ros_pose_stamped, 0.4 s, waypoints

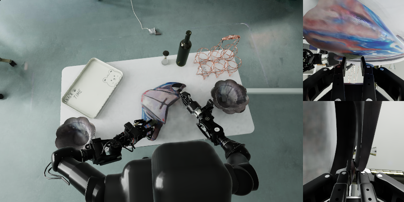R 478 -148 66, 86 47 -20, 19 6 98, 10. L 288 39 94, 51 -72 -47, 77 62 -12, 32. Camera 74 49 1166, 31 -1 -95, -8 -100 -1
right_pose: {position: {x: 0.4784, y: -0.1475, z: 0.0656}, orientation: {x: 0.410, y: 0.656, z: 0.552, w: 0.313}}
right_gripper: {position: 0.0100}
left_pose: {position: {x: 0.2883, y: 0.0387, z: 0.0942}, orientation: {x: 0.341, y: 0.787, z: -0.268, w: 0.438}}
left_gripper: {position: 0.0325}

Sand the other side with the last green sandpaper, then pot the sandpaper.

right_pose: {position: {x: 0.4745, y: -0.1488, z: 0.0559}, orientation: {x: 0.410, y: 0.664, z: 0.543, w: 0.309}}
right_gripper: {position: 0.0000}
left_pose: {position: {x: 0.2747, y: 0.0231, z: 0.0950}, orientation: {x: 0.389, y: 0.770, z: -0.263, w: 0.433}}
left_gripper: {position: 0.0000}
